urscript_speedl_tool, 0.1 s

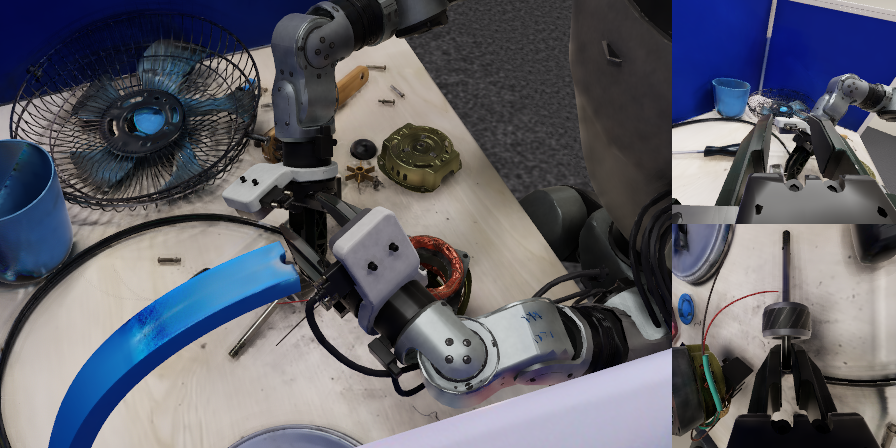R -27 640 502, 2 81 -58, -63 46 62, 8. L -22 477 423, -64 -8 76, 75 -24 61, 34. Camera 668, 0 75 66, 100 0 0

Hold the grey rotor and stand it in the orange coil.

speedl(in_tool([0.004, 0.035, -0.030, 0.00, 0.00, 0.00]), a=5) # right
rq_move(255) # right
speedl(in_tool([0.000, 0.000, 0.000, 0.00, 0.00, 0.00]), a=5) # left
rq_move(148) # left
